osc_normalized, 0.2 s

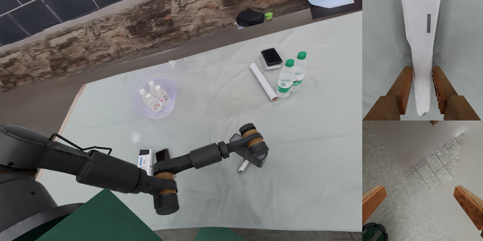R 449 -430 -43, 41 -2 -91, -3 -100 1, 72. L 542 149 29, 1 0 -100, -17 -98 0, 20. Base. Head 36 59. Camera 265 31 833, 32 53 -79, 54 -79 -31

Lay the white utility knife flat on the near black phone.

[0.000, 0.000, 0.000, 0.000, 0.000, 0.000, -1.00, -0.053, 0.094, 0.191, -0.001, 0.003, 0.075, 0.86, 0.000, 0.000, -0.001, 0.000, 0.000]
